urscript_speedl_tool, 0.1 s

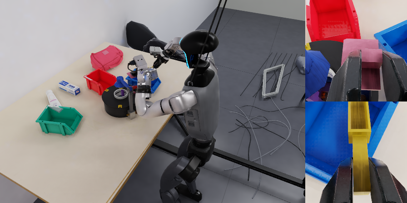R 12 752 1218, -61 80 3, -7 -8 99, 12. L -93 691 1067, -55 42 73, 81 4 59, 16. Camera 881, 0 64 77, 100 0 0

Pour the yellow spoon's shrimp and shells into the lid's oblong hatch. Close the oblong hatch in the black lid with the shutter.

speedl(in_tool([-0.066, 0.066, 0.006, -0.21, 0.29, 0.26]), a=5) # right
rq_move(255) # right
speedl(in_tool([-0.067, 0.042, 0.050, -0.06, -0.11, -0.01]), a=5) # left
rq_move(255) # left
